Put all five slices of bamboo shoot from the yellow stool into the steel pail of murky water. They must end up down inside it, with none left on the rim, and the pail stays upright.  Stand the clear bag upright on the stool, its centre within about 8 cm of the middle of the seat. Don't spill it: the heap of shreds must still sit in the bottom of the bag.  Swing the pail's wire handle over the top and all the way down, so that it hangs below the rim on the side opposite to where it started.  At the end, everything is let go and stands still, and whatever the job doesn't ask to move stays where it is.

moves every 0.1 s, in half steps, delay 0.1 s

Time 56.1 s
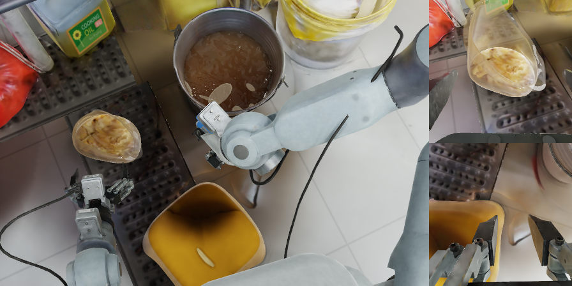C576 R499793317483597517570500571033e585669322 L432800314488555583599501513101e455751163

R492502424497500497500e479530506
R491502420495498496500
R492500424495500496500
R492500424495500496500
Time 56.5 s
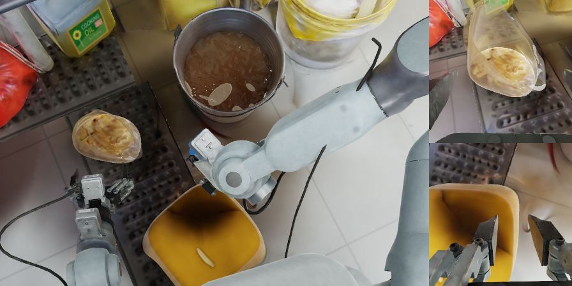C576 R497793303486598515571500571033e579673323 L432800314488555583599501513101e455751163

R493502425495498496500
R493508425495498496500e465542504
R493514425495500494500e464554502
R493516427493500494500
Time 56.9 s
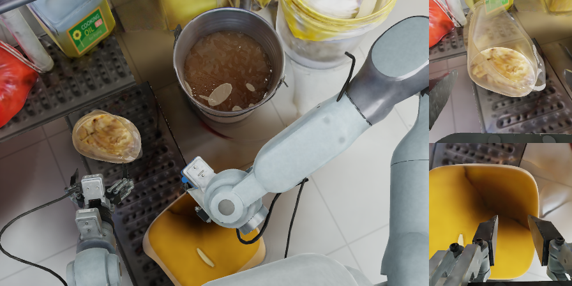C576 R495794289489599512571500570033e572679324 L432800314488555583599501513101e455751163

R492520429493500496500
R493528433493502494500
R496532436493500494500e463566491
R496532451495500494500e476564489
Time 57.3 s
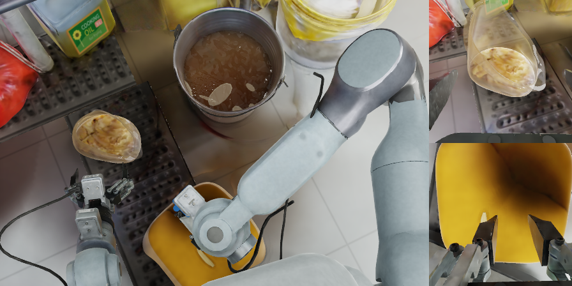C576 R494798276492599508572500570033e563687324 L432800314488555583599501513101e455751163

R498530458495502494500
R495526467
R499518481497500497500
R502516486
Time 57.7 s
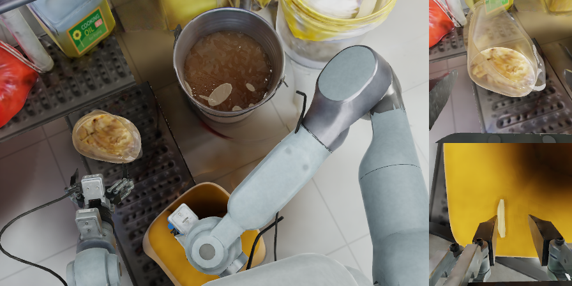C576 R492804266495600505572500570033e557698322 L432800314488555583599501513101e455751163

R500514487499502498500e498526493
R500514485e500528492
R500510487499500498500
R501510490
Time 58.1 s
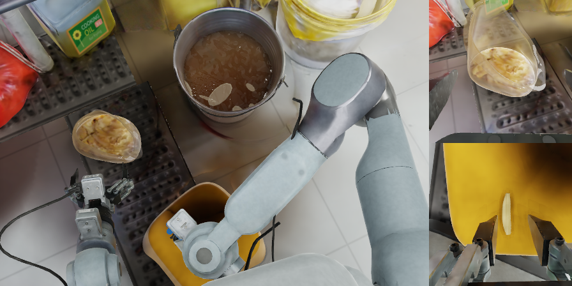C576 R492807263496600504572500569033e556702321 L432800314488555583599501513101e455751163

R501510490499500498500
R503510490
R502508494
R502504499
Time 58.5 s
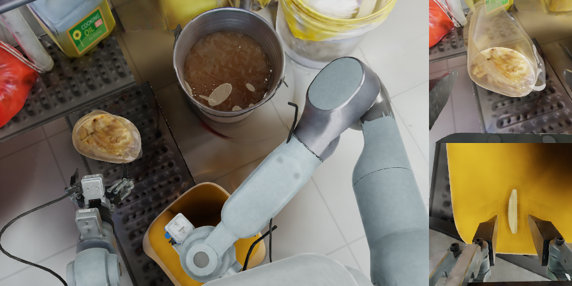C576 R492809261497600503572500569033e555704320 L432800314488555583599501513101e455751163

Re507508498
Re509508498
hold
hold
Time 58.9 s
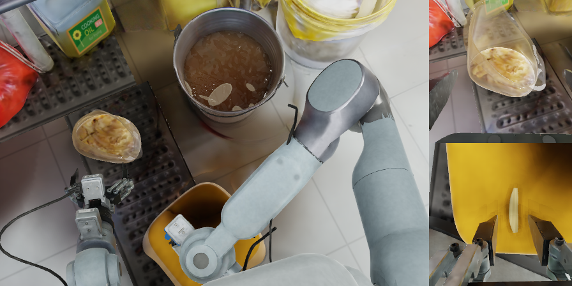C576 R492809261497600503572500569033e555706320 L432800314488555583599501513101e455751163

hold
R501510502
R501518502
R502520501498500499500
R502514499
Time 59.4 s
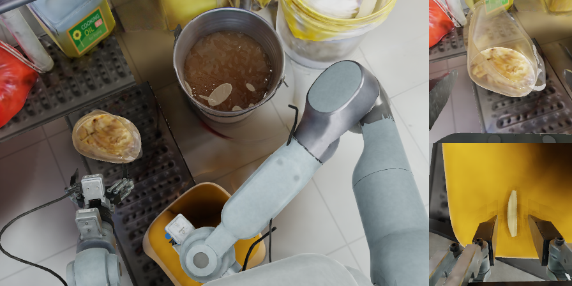C576 R492811262498600503572500569033e555706319 L432800314488555583599501513101e455751163

R502512501
R502514499
R502518499e511520493
R502512499e511520493
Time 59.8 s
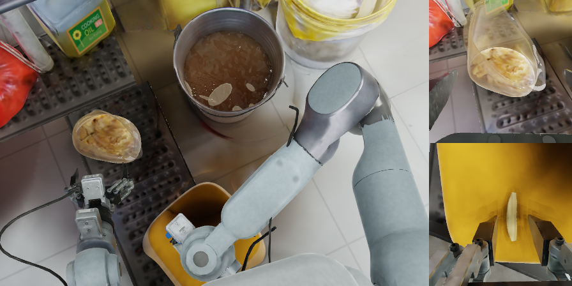C576 R492813262498600503572500569033e556707319 L432800314488555583599501513101e455751163

R501506498498502499474
R501506498498502499474
R504506501501502498482
R504504501
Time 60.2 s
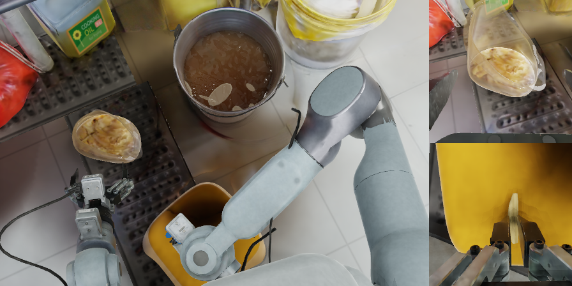C576 R492815261497600502572501569009e557709318 L432800314488555583599501513101e455751163

R504504501
R504504501
R504504501
R504504501
R504504501
R504504501
R503474505
R503444511
R497428537504498507491
R502432555507498511491
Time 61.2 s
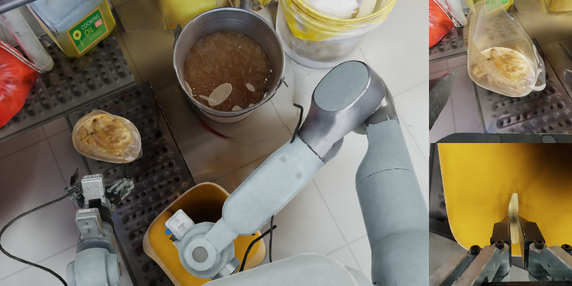C576 R493808264498600503573500569009e559706320 L432800314488555583599501513101e455751163

R506446562508498509491
R505456560506498508491
R504476537
R503482539503498503491e521462506
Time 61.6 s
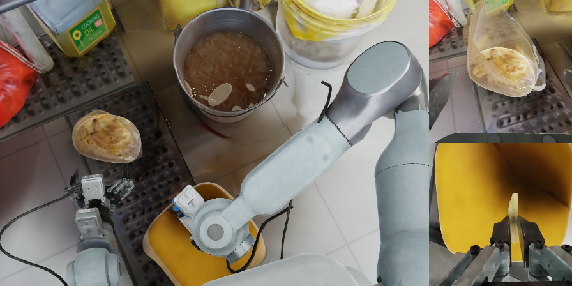C576 R494799275493600507572500569009e568697323 L432800314488555583599501513101e455751163

R505480552505496506491e532454505
R508476571507500506491
R511482568505500504491
R508488569505498504491
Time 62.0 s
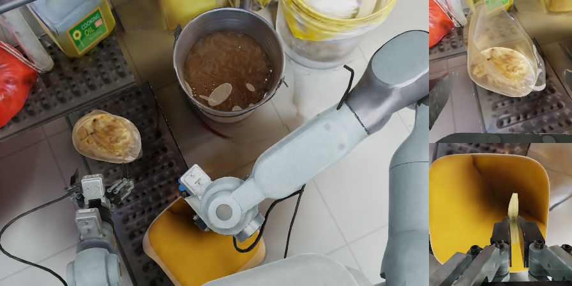C576 R495795285489599510571501570009e575689323 L432800314488555583599501513101e455751163

R507492573505500504491
R509496574505500504491
R509498574505500504491e549494490
R512498572505500504491e545498489
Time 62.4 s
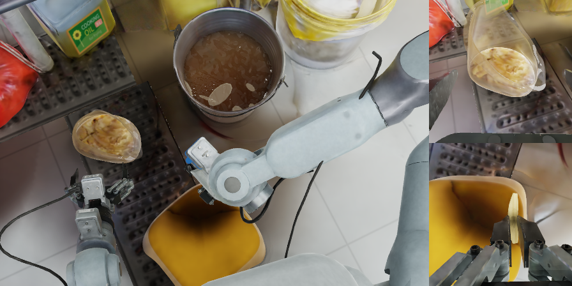C576 R496793299486598513570501571009e584683322 L432800314488555583599501513101e455751163

R508500571503502505491
R509500574503502505491
R510498576505500504491
R511498574505500504491
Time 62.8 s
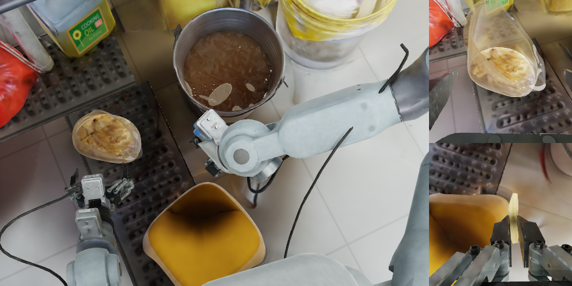C576 R498793314483597515570501571009e592682320 L432800314488555583599501513101e455751163

R511500574
R511500574504500501491
R510498576505500504491e507474498
R510498576505502504491e504470499
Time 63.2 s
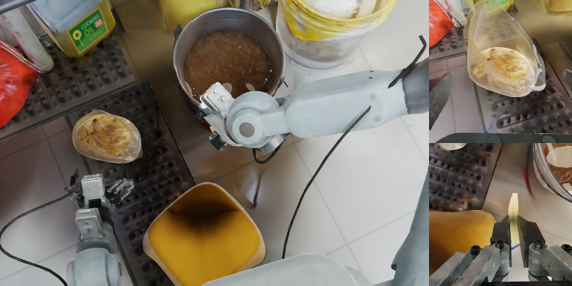C576 R500793330480596518569501572009e596680319 L432800314488555583599501513101e455751163

R514498577506502502491
R513500575505500504491
R514502577
R515500576503502503491e491474503
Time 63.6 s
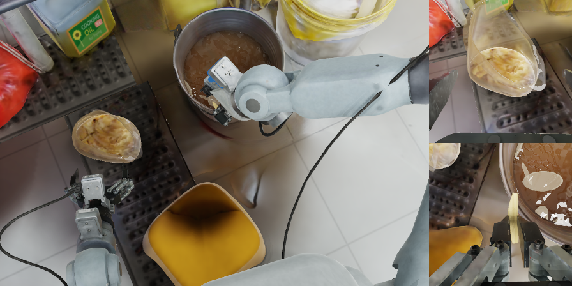C576 R501792343478595520569501572009e597677318 L432800314488555583599501513101e455751163

R512500577505500504491e486468506
R512502579506500502491
R513504575506500502491
R510516572
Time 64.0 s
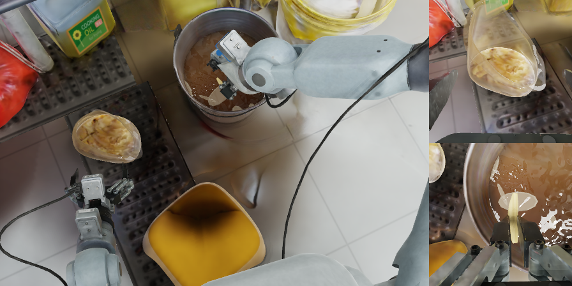C576 R504792360475594523569501572009e595673319 L432800314488555583599501513101e455751163

R509530566501502502491e467496511
R508534563e462496514
R509542559504502499491
R505554552
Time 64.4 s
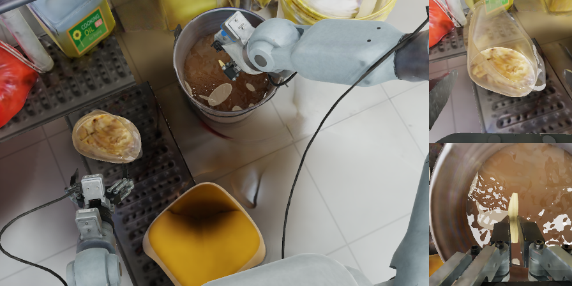C576 R505798373473593525569501572009e590674321 L432800314488555583599501513101e455751163

R506564535
R501566530500504500491
R499570523e455538509
R498574512499504498491e454540507
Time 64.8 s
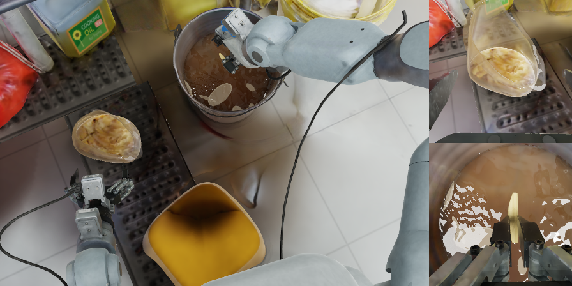C576 R505810380473593526570500571009e584681323 L432800314488555583599501513101e455751163

R500572513
R497574510499504498491
R498574508
R498574508
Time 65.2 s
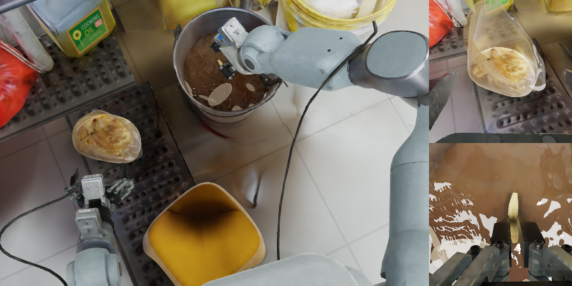C576 R504822382475593526572500570009e576689323 L432800314488555583599501513101e455751163

R499576510498504499491
R499574510
R500542506
R502534507
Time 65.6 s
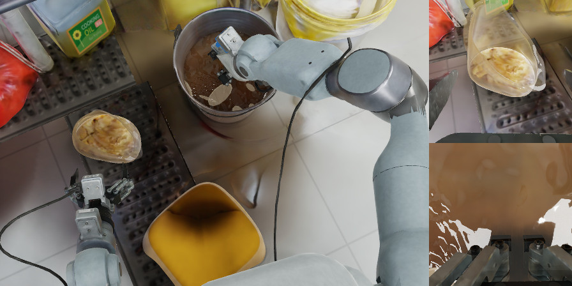C576 R503838383476594525573501568009e567702321 L432800314488555583599501513101e455751163

R498540508501502498491
R498546501
R500530500
R503522505
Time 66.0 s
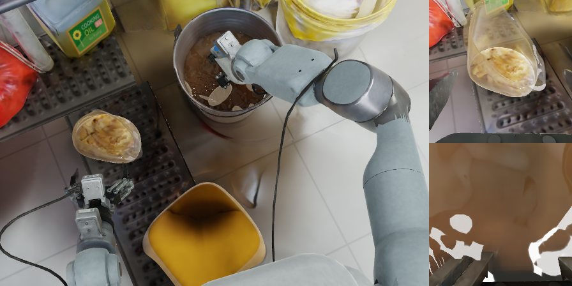C576 R503845384477594525574500567009e563708319 L432800314488555583599501513101e455751163

R499522502
R497524497498502499491
R500520500
R498516501
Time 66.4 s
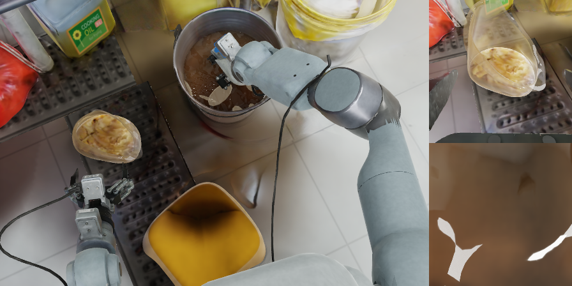C576 R503849385477594525575500567009e560712318 L432800314488555583599501513101e455751163

R498512499
R499514498501500498525
R499516498501500498525
R497512495500498500521
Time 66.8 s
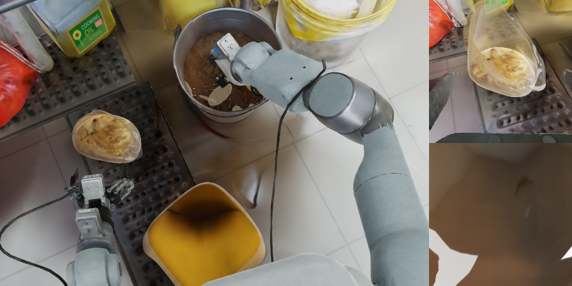C576 R503851386478594526575500566020e558714316 L432800314488555583599501513101e455751163

R501506496498498499506e504512495
hold
hold
R501502496
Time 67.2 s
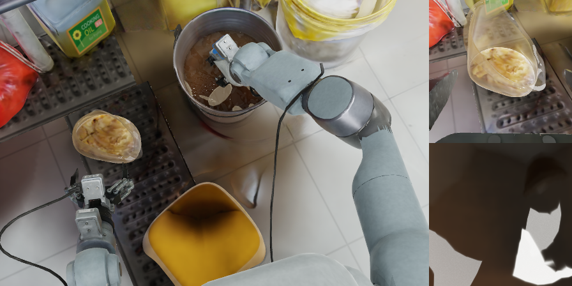C576 R502852386478594525574500567033e558716315 L432800314488555583599501513101e455751163

R501504496
hold
hold
hold
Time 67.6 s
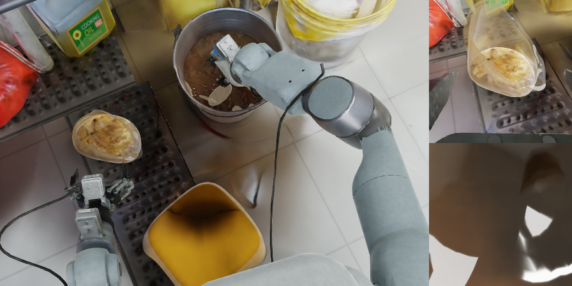C576 R503852385478594525575500567033e559716316 L432800314488555583599501513101e455751163

hold
R502470494503500503500
R503442490507500506500
R503408489508498509500
R497392476509498511500
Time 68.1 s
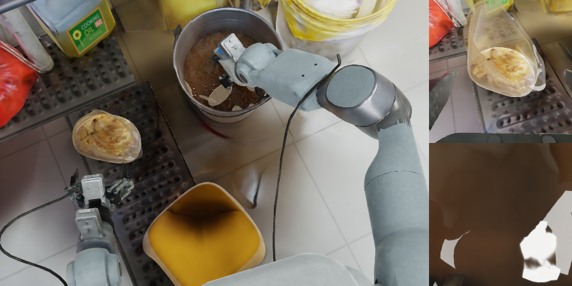C576 R505845385476593528575499566033e567709318 L432800314488555583599501513101e455751163

R496382472511498514500e608428508
R495384469509496513500e604440494
R494384471509496513500
R495380474511496512500
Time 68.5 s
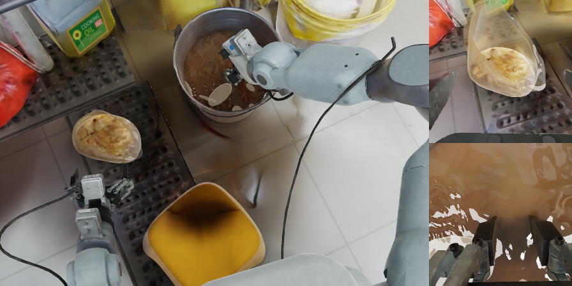C576 R507822381469589535574499567033e588695319 L432800314488555583599501513101e455751163

R506386466519494512500
R511392457525492514500e603468456
R520420439528490513500e599486448
R520436435529490513500
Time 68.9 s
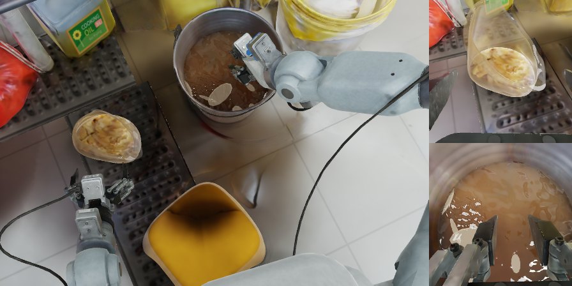C576 R510800377461579548572493569033e606686313 L432800314488555583599501513101e455751163

R524462428531488509500
R527474433531488507500
R529490431529488507500
R532494435531490507500e544526457
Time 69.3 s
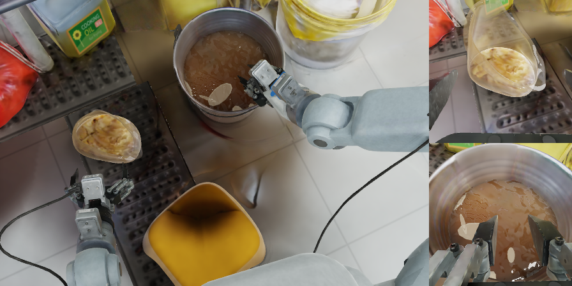C576 R515790366451561562566480572033e620685304 L432800314488555583599501513101e455751163

R536502436532490505500e537532461
R535508440530490505500
R530510449529490500500
R530514457531490495500
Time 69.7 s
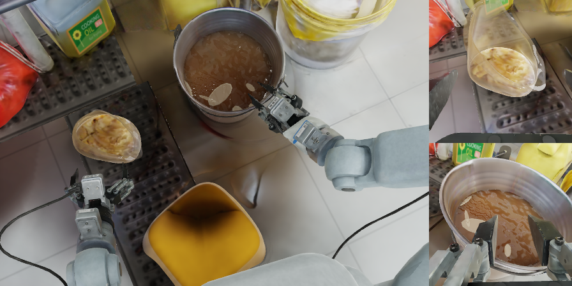C576 R521789354443542571561464571033e626691298 L432800314488555583599501513101e455751163

R526516468532490491500
R521522473531490488500
R515522479531490486500
R514522481530490484500
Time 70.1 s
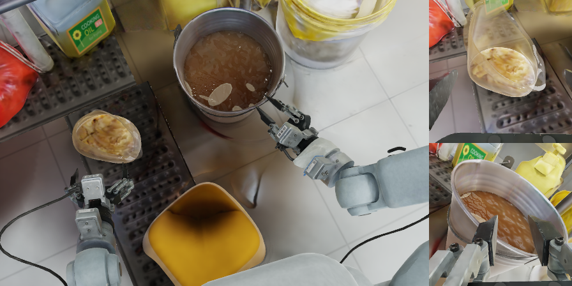C576 R524790348439528575552443564033e624697297 L432800314488555583599501513101e455751163

R510522486530490482500e490534497
R510522488531492480500e489536497
R508522494531492480500
R504520495529492481500
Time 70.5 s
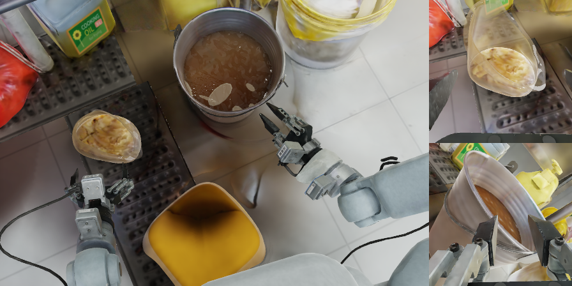C576 R526794345437518575539424551033e621703298 L432800314488555583599501513101e455751163

R507524496529492480500
R504524495530492478500
R502524499530492478500e495530490
R500522500528492477500e498530485
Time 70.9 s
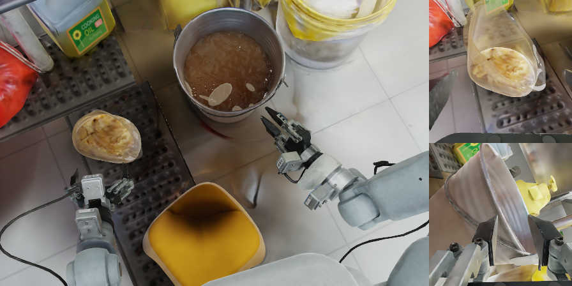C576 R526798344434511574523409535033e617709299 L432800314488555583599501513101e455751163

R505524504528494477500
R499520504530494478500
R497522503528494477500
R499524502528492475500e495524488
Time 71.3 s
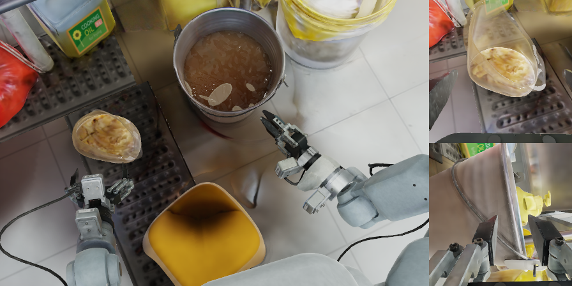C576 R526801345432507573508402517033e616714298 L432800314488555583599501513101e455751163

R499522504528492475500e498524485
R504524507528496477500
R496522507528496477500
R494522505528494475500
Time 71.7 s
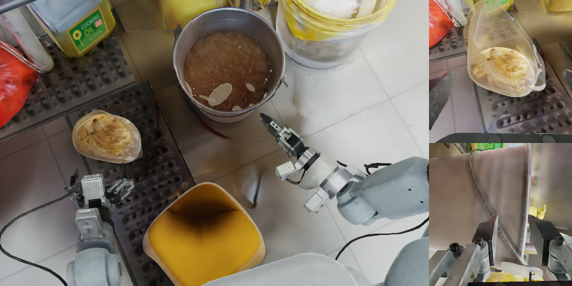C576 R525806345429505571488401494033e614719296 L432800314488555583599501513101e455751163

R497522503528492475500e495520490
R499522504526494476500e498520487
R504514507517500486500
R499510504514498489500
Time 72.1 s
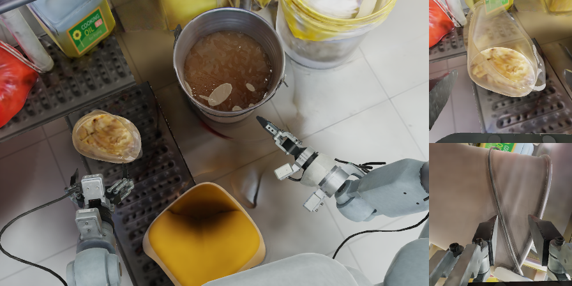C576 R524810346427503568472407475033e611722295 L432800314488555583599501513101e455751163

R495512503517496486500
R497514503517494484500
R498516501517496484500e522522461
R499514504517496484500e548536425
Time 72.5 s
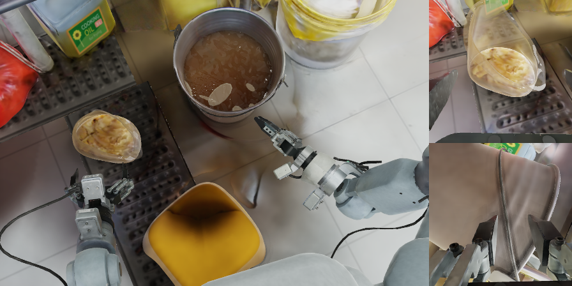C576 R522812345425503566465414463033e610725294 L432800314488555583599501513101e455751163

R515508513509504492500
R514500515502506499500
R503498503
hold
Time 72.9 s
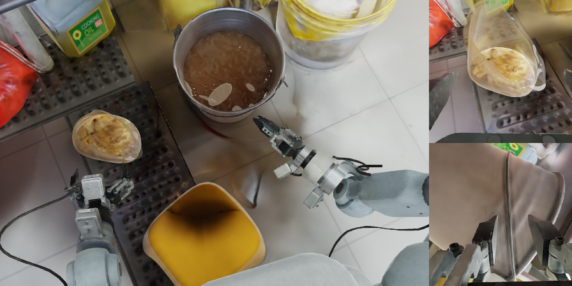C576 R523814346425503566460419458033e615728286 L432800314488555583599501513101e455751163

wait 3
R498500506
R495498511
R492498514
R489496515
R492496514e506506487
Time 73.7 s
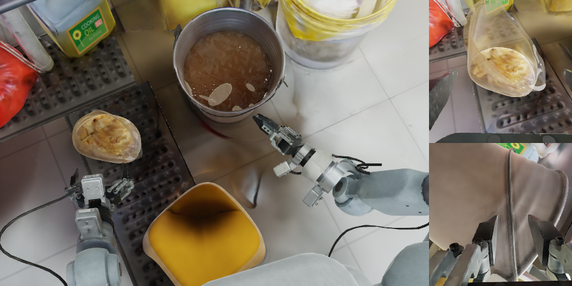C576 R523814348425503566460419458033e615729286 L432800314488555583599501513101e455751163

R492496514e510508482
R500500515
R498500512
R495500509
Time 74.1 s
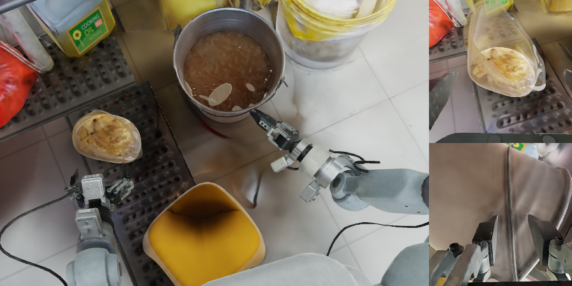C576 R521813351425503566460418458033e615730285 L432800314488555583599501513101e455751163

R493498508
R491498510e505508485
R490498512e508510481
R497494518
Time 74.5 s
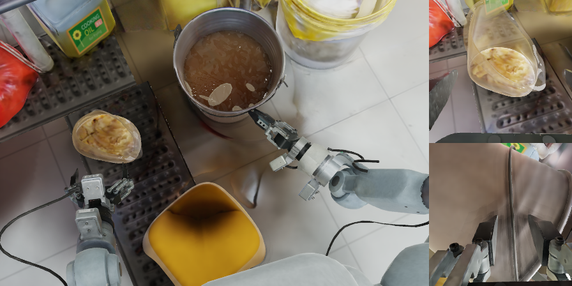C576 R520814351424503565460419458033e616730284 L432800314488555583599501513101e455751163

R500500500500500500500
hold
hold
hold
R499500504500502500475
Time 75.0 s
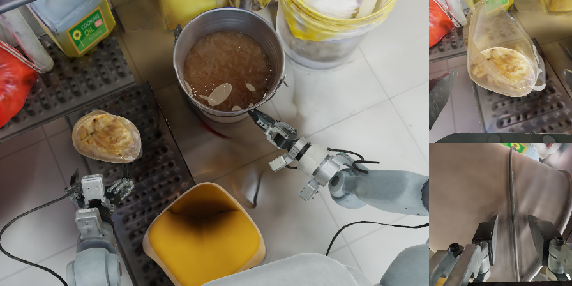C576 R520814351424503565460418458033e616731282 L432800314488555583599501513101e455751163

R498498506500504500475
R496498505500502500483
R496498501
Re500506492
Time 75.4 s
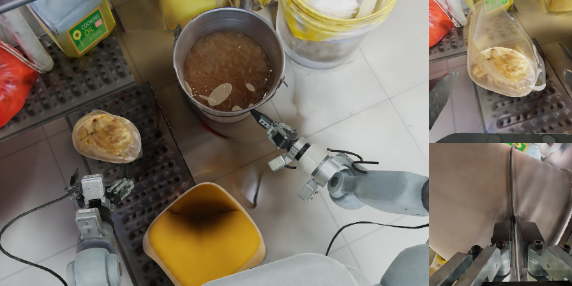C576 R520814351425504566459419459008e616731282 L432800314488555583599501513101e455751163

Re500506492
R499498504
hold
hold
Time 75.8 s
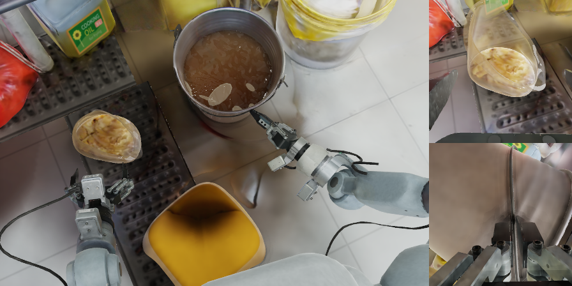C576 R520814351425504566459418459007e616732281 L432800314488555583599501513101e455751163

hold
R496492499491502510500
R495488496483502520500
R490476491480500523500
R489470488481500521500
